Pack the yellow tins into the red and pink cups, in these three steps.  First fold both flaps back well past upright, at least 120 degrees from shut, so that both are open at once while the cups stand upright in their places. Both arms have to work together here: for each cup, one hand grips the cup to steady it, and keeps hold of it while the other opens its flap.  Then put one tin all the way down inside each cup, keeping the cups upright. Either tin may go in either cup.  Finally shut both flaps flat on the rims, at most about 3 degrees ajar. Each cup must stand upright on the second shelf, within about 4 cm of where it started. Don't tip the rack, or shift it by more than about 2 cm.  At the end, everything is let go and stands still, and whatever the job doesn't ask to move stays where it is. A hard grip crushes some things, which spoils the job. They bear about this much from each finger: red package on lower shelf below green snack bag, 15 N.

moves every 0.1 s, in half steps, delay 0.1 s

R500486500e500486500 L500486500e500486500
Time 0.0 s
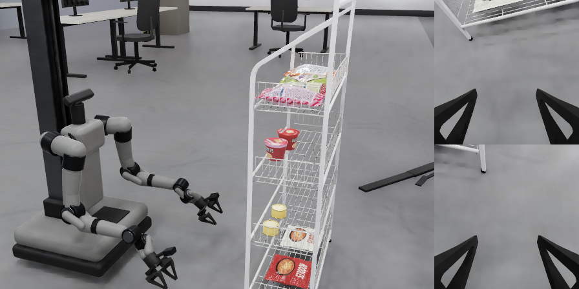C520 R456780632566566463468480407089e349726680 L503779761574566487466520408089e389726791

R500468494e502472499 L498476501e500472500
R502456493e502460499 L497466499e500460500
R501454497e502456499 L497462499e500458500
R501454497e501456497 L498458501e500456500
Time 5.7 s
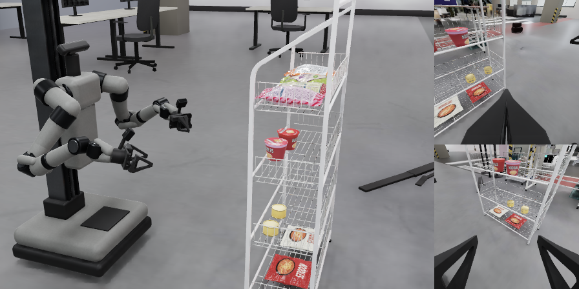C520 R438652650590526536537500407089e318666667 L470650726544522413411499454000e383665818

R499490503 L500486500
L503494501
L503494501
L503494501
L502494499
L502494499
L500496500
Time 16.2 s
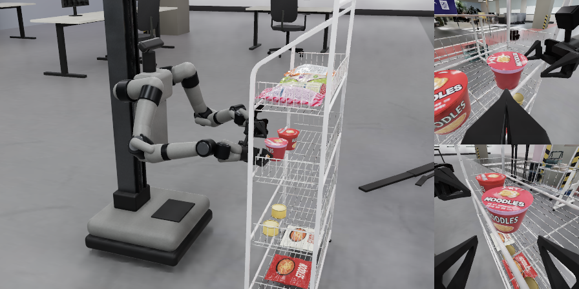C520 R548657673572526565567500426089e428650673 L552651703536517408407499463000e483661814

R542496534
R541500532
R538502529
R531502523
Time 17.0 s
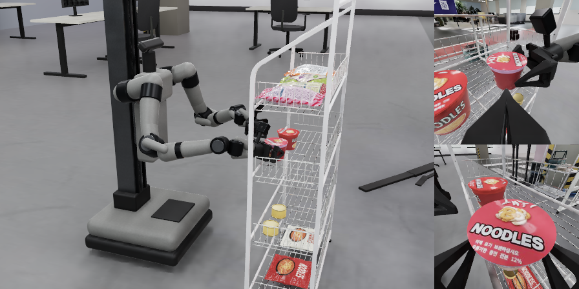C520 R559658684572526565567500426089e437650676 L552651703536517408407500463000e483661814

R506498500
hold
R503498497
hold
hold
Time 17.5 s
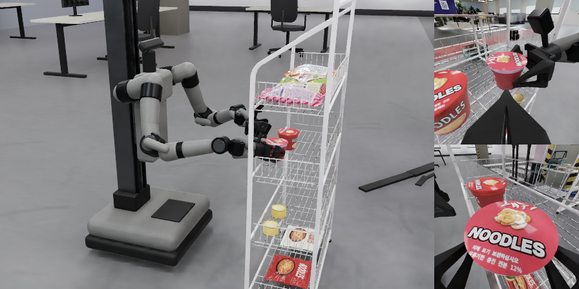C520 R560658684572526564567500425089e438650677 L552651703536517408407500463000e483661814

hold
hold
hold
R500498500500500500495 L500498500500500500506
R500498500500500500495
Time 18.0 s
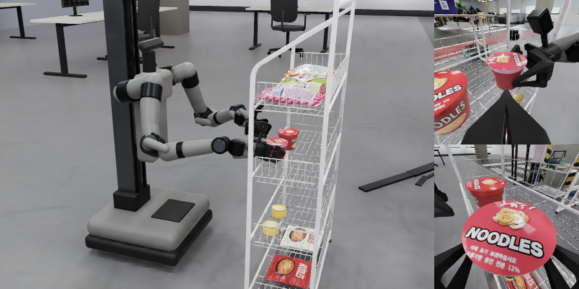C520 R560658684572526564566500425087e438650677 L552651703536517408407500463000e483661814

R500498500500500500493
R500498500500500500493
R500498500500500500493
hold
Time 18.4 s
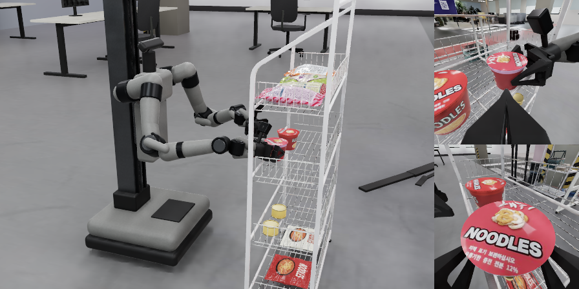C520 R560658684572526564566500425080e438650677 L552651703536517408407500463000e483661814

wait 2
R500498500500500500506
hold
R500494500500510500500
R500490500500520500500
R497490503499524498500
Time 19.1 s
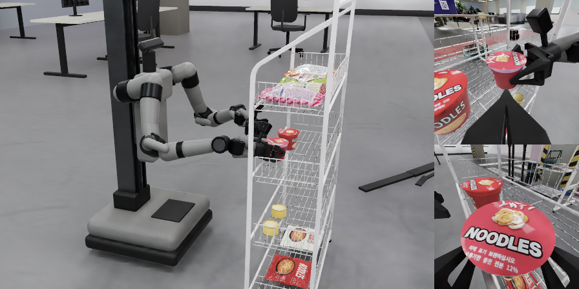C520 R561658684578526557560499420080e436652678 L552651703536517408407500463000e484661814

R496498501502526499500
R497498497502526499500 L503498490
R497494499502524499500 L506496481
R498494501502526499500 L506494475
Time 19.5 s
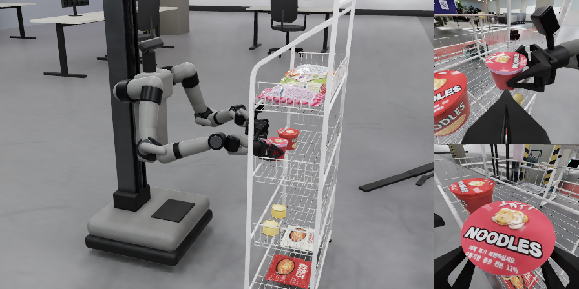C520 R561658684587527542544499410080e433657680 L553651700536518408407499463000e484660812

R499494503502526499500 L506490475
R497500503502514499500 L505492479
R499508503 L507492483
R498506501 L506496492
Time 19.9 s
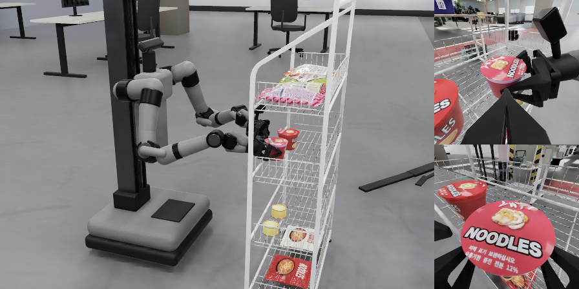C520 R561658684590526534536499407080e432659683 L554650696536517408407499464000e486660809

L503496497
hold
hold
hold
hold
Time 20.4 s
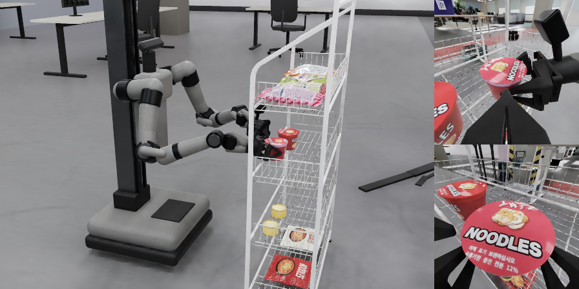C520 R561658684590526534536499407080e432660683 L554650696536517408407499463000e486659808

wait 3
L509496495502498499500
L517492489
L512492487
L507494489
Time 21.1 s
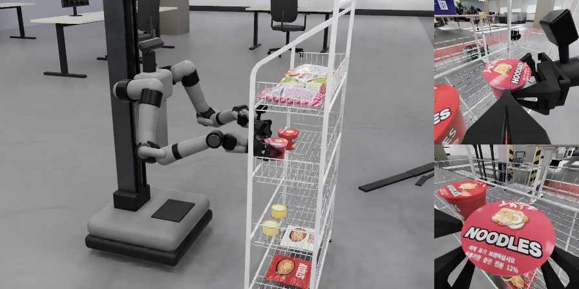C520 R561658684590525534536499407080e432660683 L556649694537518409407500462000e487659807

L502500493
hold
L499498498
hold
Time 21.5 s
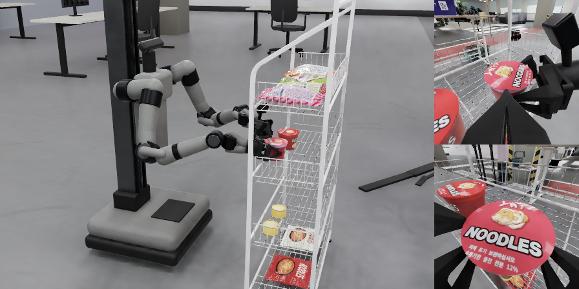C520 R561658684591526534535499406080e432660683 L556649694537518409407500462000e488658806

L499494498
L501492497
L501488496
L499490498
L499490498
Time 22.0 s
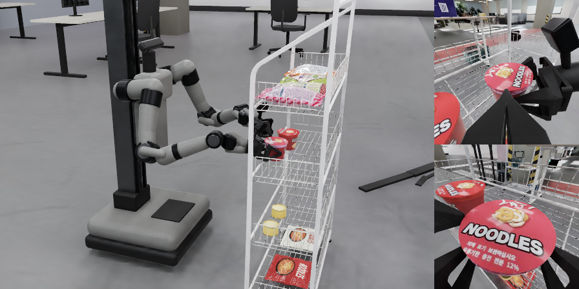C520 R560658683591526533535499406080e432660683 L557648693537517409407501462000e488658805

R501496502 L499486498
R501496502 L501482497
R501496502 L501478497
R501496504 L501476497
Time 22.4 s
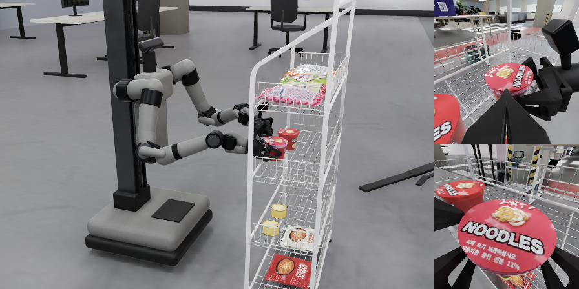C520 R561658683591526533534499406080e432660683 L557646693537518409407501462000e489657805

R501496504 L502474499
R501496504 L504474499
R499498504 L503474497
R499498504 L503472497497500499500
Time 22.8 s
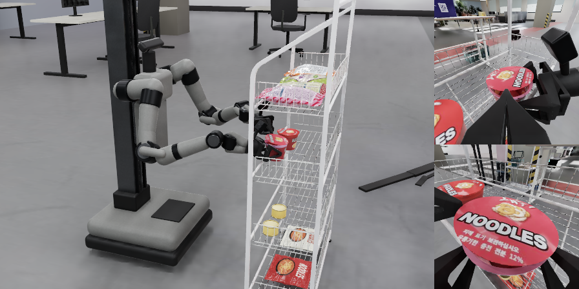C520 R561658683591526533534499406080e432660683 L558643692537518409407501462000e490656804

L503474497496500499500
L505474496493500498500
L507472495491500499500
L498480507493502498500
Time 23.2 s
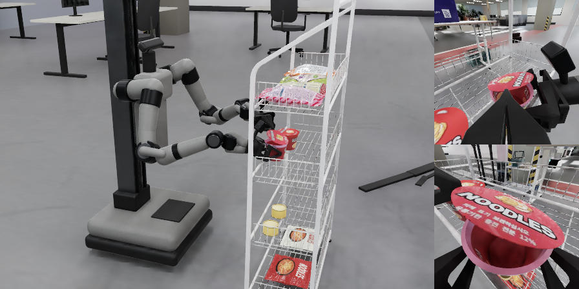C520 R561658683591526534535499406079e432660683 L559638692538514409408502462000e490655803

L492492520
L488510521506500504500
R501498496 L487524517513500508500
L486534514519500510500
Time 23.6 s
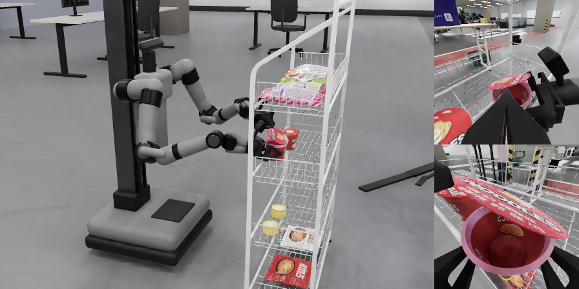C520 R561658683591526534535499406079e432660683 L558641695538519410408501461000e490655805

L485532512519502510500
R501498497 L487514505510502505500
R501498497 L494500502
R499496498 L494496502
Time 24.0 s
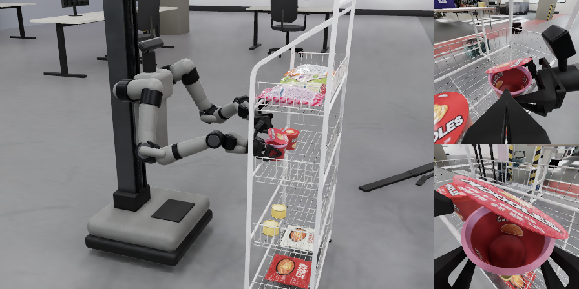C520 R561658683590526534535499406079e432660683 L556644695537526411408501462000e491655805

R499496498 L496498501
L496498501
L496498501
L496498501
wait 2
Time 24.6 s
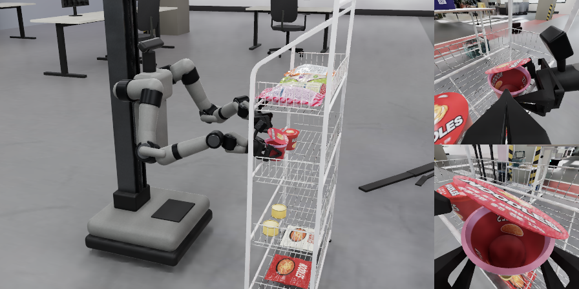C520 R561658683590526534535499406079e432660683 L556644695537526411407501462000e492653805

hold
L506494487503504501500
L513492476503508503500
L528484460503514501500
L536482453501516502500
L547478453499516498500
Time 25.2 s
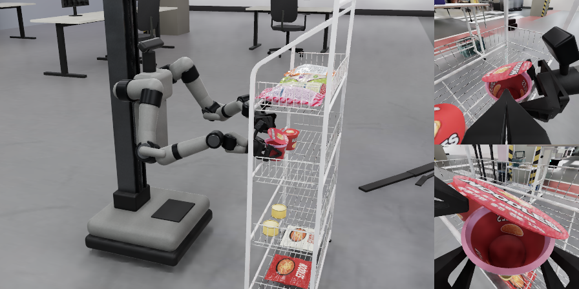C520 R561658683590526534535499406079e432660683 L560644688527529408404499472000e496647800

L552476456499514496500
L561482461497510497500
L556484461497508497500
L547486464497508499500
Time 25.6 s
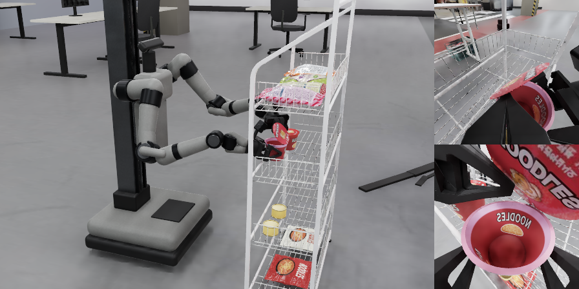C520 R561658683590526534535499406079e432660683 L570643682521529407403500478000e500639792

L541484466497508499500
L533484473499506496500
L524488477
L510488486
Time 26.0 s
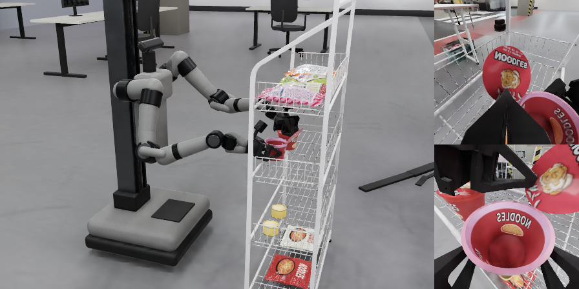C520 R561658683590526534535499406079e432660683 L577642677518529406402501481000e502632784

L504490494
L501494497
L501494497
L502494499
L502494499
L502496499
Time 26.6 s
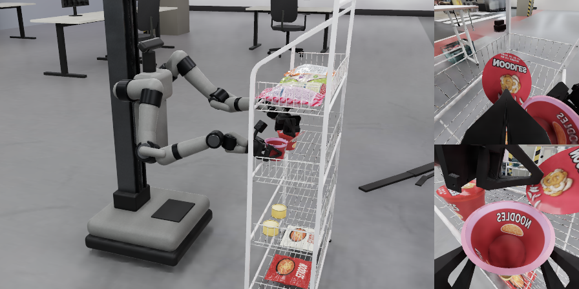C520 R561658683590526534535499406079e432660683 L577641676518528406402501482000e503630783

hold
hold
hold
hold
R500498500500500500514 L500498500500500500490
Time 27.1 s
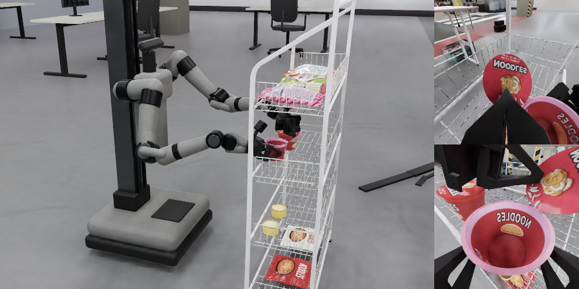C520 R561658683590526534535499406079e432660683 L577641676518528406402501482000e503630783

R500498500500500500512
R500496500502500499508
R502494499
R503494501
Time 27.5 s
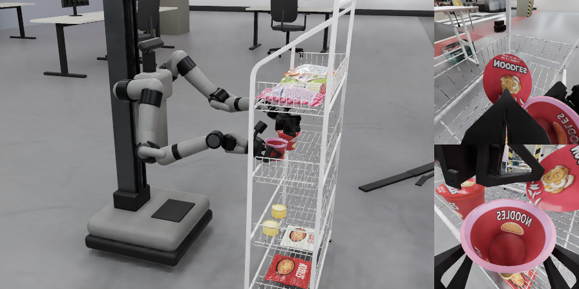C520 R560659683590526534535500406089e430660683 L577641676518528406402501482000e503631785

R503494501
R476492492 L497498522498502501500
R452490483 L495498546
R413492470 L495502587
R388498461 L494518615501502504500
R413504506497514503500 L495524629
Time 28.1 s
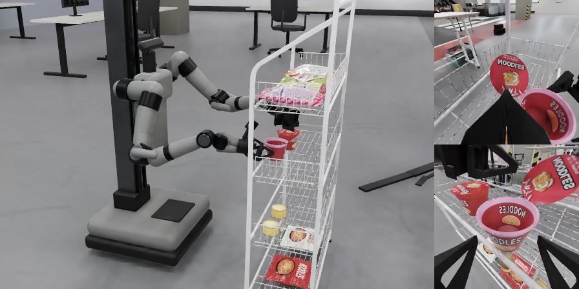C520 R546655678591524533534500406089e422664684 L576638689516525405401503484000e502635795

R452512555499530504500 L496522631503502503500
R497504603503538501500 L493514628501502502500
R521500601502546499500 L490512627501502502500
R547492606501538497500 L489522623501502504500
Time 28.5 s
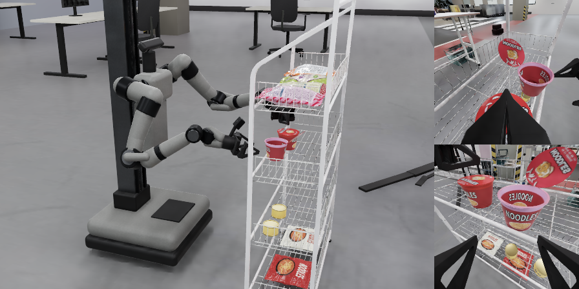C520 R543658697596527506506500400089e420671695 L575639717514525404401502486000e498641817

R561484599501532496500e583516578 L489528619499504503500
R564484583499526498500 L488546591494502502500
R559488575500522500500 L487562564492500501500
R543488550499516498500 L483560536492502503500
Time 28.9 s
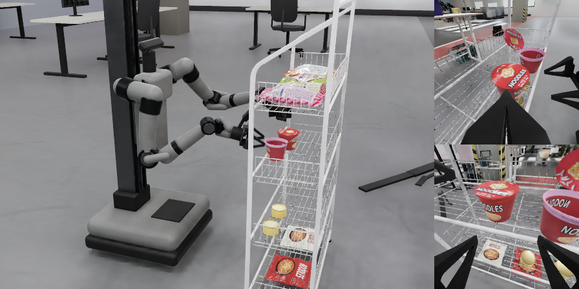C520 R554658713596527491491500400089e431674708 L575645734515521403401503486000e493645828

R532488535499512498500e536502572 L485544524492502503500
R515492514499508498500e517504553 L495516515
R506498511 L498502505
R502504506 L496500499
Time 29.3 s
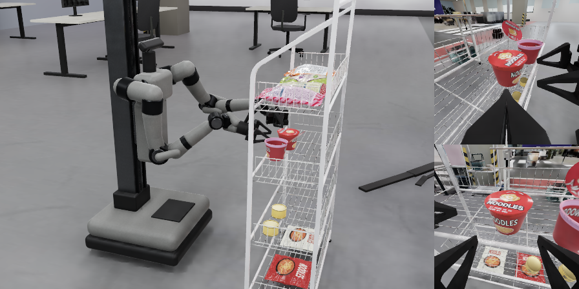C520 R558655718596525485485500401089e438674717 L573651737514518403401501486000e488649831

R501506502
R501506502
hold
hold
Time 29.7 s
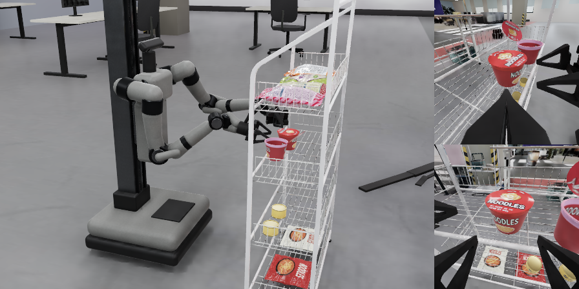C520 R558656718596525486485500401089e438674717 L573651737514518403401501486000e488649831

hold
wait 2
R516500497
R533500493
R549496489
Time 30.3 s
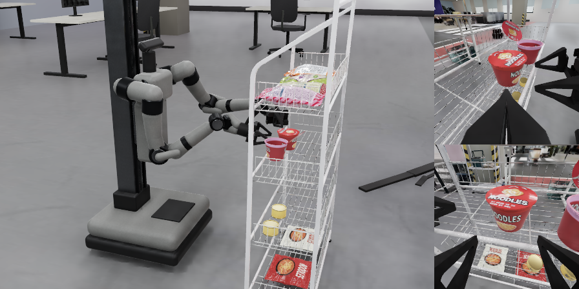C520 R562659718595528487486500401089e441673719 L573651738514518403401501486000e488648831

R558484484e542484534
R555488489e539486544
R548492492
R539498491
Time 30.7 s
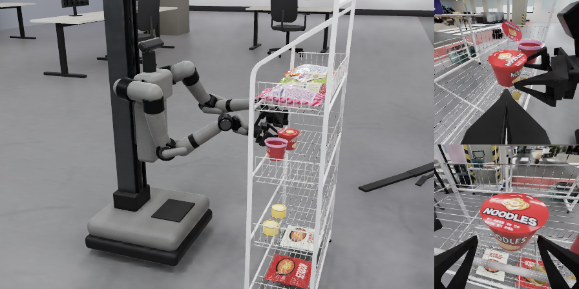C520 R572660717595528488487501401089e447670723 L573651738514518403401501486000e488648831

R535492486
R528484490e523488528
R525486491e518490534
R514490497
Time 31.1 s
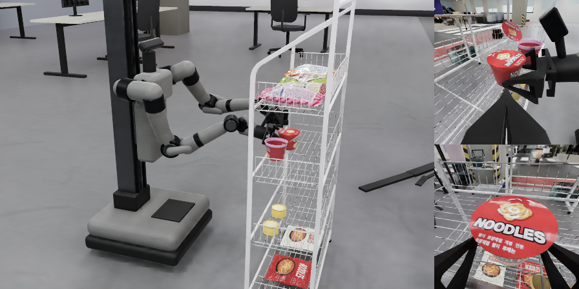C520 R577658716596526487487500401089e450669725 L573651738514518403401501486000e488648831

R504498494
R500496494
R500496494
R500496494
R500494494
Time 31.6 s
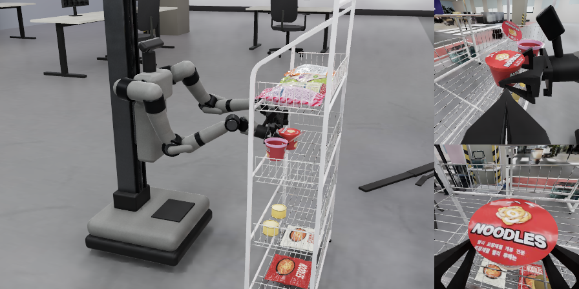C520 R577659716596526487487500401089e451668727 L573651738514518403401501486000e488648831

R500494494
R501494496
R501496497
R500496500
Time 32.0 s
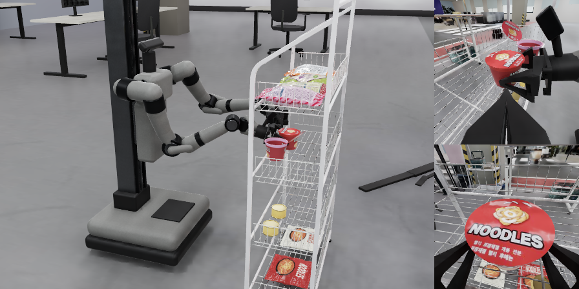C520 R577658715596526487486500401089e451668727 L573651738514518403401501486000e488648831

hold
hold
R508500497500500500495 L500498500500500500507
R513500495500500500495
R509502497500500500494
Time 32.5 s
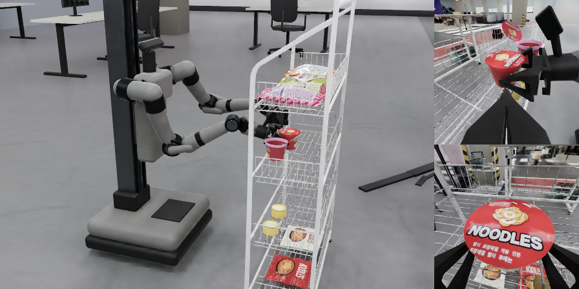C520 R578659715596526487486500401084e452668727 L573651738514518403401501486000e488648831

R504494499499500498494
R503490501500490500494 L504498486
R501488502500482500500 L507498472
R499488498498482501500e497500480 L508498461
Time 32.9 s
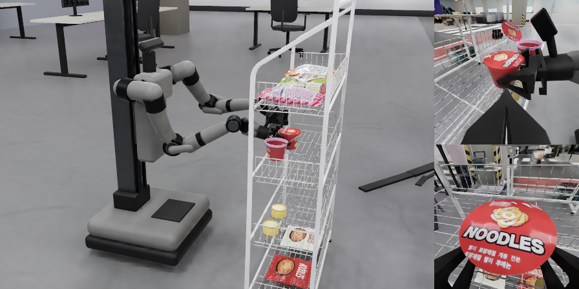C520 R579658715596526494494501400079e452668725 L573650734512518402401501487000e489648829

R499492498498482501500e495500479 L513498466
R500500500498488501500 L513500472
R499504496 L510500475
L508502487
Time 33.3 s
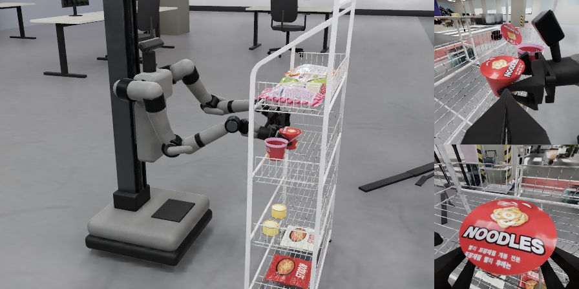C520 R579659715596527500500500400079e452668723 L574649729512517402401501488000e491648826

L504504494
L506506500
L506506500
L504506501
